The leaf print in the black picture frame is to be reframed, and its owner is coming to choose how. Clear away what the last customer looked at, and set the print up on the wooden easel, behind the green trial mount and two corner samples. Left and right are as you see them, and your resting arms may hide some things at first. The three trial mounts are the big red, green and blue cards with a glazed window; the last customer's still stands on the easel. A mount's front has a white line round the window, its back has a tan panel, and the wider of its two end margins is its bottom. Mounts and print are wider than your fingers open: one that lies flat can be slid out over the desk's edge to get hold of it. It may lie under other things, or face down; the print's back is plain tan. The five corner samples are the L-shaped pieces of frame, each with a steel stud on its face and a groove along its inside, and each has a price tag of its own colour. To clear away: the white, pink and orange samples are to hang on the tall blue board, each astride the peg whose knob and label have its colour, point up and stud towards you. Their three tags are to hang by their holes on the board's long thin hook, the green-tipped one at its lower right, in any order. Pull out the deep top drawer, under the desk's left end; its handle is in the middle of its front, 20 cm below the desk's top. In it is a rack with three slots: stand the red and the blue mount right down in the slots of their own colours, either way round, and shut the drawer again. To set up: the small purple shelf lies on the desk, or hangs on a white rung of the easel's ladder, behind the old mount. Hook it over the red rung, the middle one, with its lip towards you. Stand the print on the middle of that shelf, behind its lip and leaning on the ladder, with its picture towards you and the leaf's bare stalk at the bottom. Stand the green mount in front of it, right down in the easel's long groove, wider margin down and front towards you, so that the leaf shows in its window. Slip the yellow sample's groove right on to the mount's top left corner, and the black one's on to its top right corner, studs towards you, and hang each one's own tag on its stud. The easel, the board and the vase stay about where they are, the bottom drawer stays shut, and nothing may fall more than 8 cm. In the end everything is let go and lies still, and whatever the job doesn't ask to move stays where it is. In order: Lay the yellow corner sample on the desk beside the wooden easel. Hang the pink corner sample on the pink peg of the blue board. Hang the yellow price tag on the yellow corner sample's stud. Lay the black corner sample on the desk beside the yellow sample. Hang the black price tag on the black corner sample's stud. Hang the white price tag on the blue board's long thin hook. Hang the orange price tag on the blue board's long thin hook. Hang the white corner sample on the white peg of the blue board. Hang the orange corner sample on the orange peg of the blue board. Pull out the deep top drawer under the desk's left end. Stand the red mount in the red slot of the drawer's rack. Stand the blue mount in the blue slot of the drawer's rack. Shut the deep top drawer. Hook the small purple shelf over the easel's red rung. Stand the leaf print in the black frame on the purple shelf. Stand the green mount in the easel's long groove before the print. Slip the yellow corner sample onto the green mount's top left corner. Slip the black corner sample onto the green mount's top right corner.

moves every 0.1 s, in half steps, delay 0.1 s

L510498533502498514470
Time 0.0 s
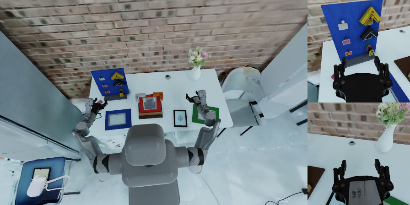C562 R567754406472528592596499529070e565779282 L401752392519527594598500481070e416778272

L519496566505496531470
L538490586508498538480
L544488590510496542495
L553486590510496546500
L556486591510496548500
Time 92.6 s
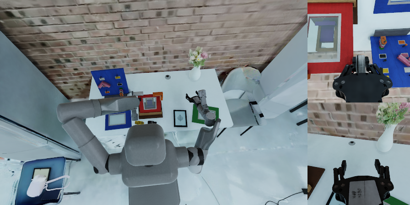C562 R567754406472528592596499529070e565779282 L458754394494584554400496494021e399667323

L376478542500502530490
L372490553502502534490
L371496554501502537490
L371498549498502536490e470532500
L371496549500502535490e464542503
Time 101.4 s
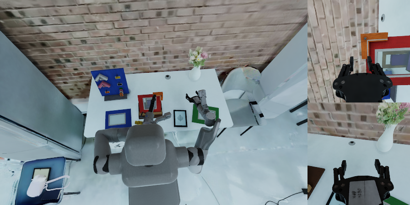C562 R567754406472528592596499529070e565779282 L497744389520520596500598480034e412759323

L499506498e511518486
Le507510492
hold
hold
hold
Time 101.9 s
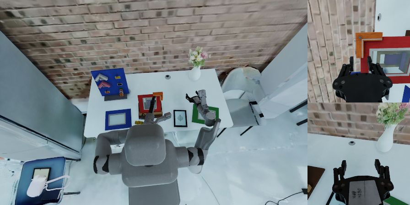C562 R567754406472528592596499529070e565779282 L497745389518520596502598479034e414763320

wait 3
L503504516
L504508529498498501500
L500504530e525522482
L503500521e529534467
L502512514
L502508514
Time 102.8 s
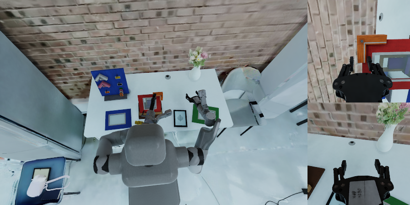C562 R567754406472528592596499529070e565779282 L498746395518521596501598478034e418766317

L501504513e523522474
L501502513e528530465
L500510511
L501508513
L502504510e523518479
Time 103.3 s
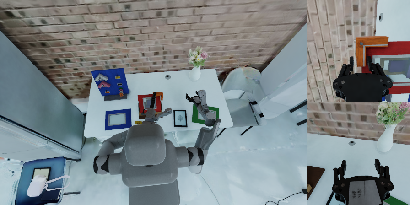C562 R567754406472528592596499529070e565779282 L499747398517521596502598478034e422770312

L502500504500500500466e522518477
L499506498497498497466
L498502501497498499477
L500500500500500500479
L500500500500500500479
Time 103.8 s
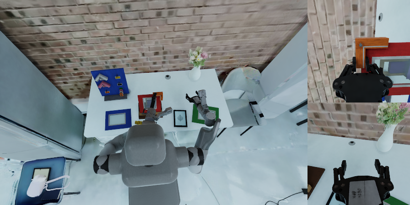C562 R567754406472528592596499529070e565779282 L499747399517522596502598478021e425772310

L498500501500500500479
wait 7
L510490502
L520480506
L527474507
L527474507e544500506
